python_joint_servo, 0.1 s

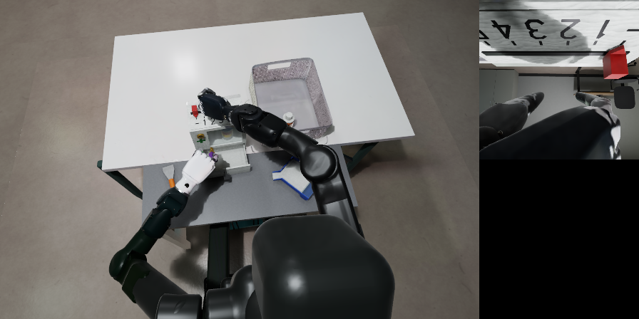R joints -103 -8 95 48 -54 -12 -6, 640 124 273, 82 6 -57, -8 100 0, 39, tips -15 77 174, -17 138 183, -23 96 122, -42 99 120, -60 102 115. L joints -25 38 -26 -21 71 -4 -6, 471 141 163, 72 -29 -64, 35 -65 68, 14, tips -5 102 167, -6 139 177, 4 105 117, 24 109 118, 42 111 116. Camera 63 58 1043, 40 -1 -91, -8 -100 -2
right.servo_j([-1.792, -0.136, 1.666, 0.837, -0.946, -0.218, -0.106])
right.gripper.move(0.039)
right.move_thumb(-0.015, 0.077, 0.174)
right.move_index(-0.017, 0.138, 0.183)
right.move_middle(-0.023, 0.096, 0.122)
right.move_ring(-0.042, 0.099, 0.120)
right.move_little(-0.060, 0.102, 0.115)
left.servo_j([-0.437, 0.667, -0.450, -0.360, 1.231, -0.070, -0.111])
left.gripper.move(0.014)
left.move_thumb(-0.005, 0.102, 0.167)
left.move_index(-0.006, 0.139, 0.177)
left.move_middle(0.004, 0.105, 0.117)
left.move_ring(0.024, 0.109, 0.118)
left.move_little(0.042, 0.111, 0.116)

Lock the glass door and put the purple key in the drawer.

right.gripper.move(0.045)
right.move_thumb(-0.015, 0.078, 0.174)
left.servo_j([-0.544, 0.707, -0.507, -0.350, 1.221, -0.153, -0.230])
left.gripper.move(0.000)
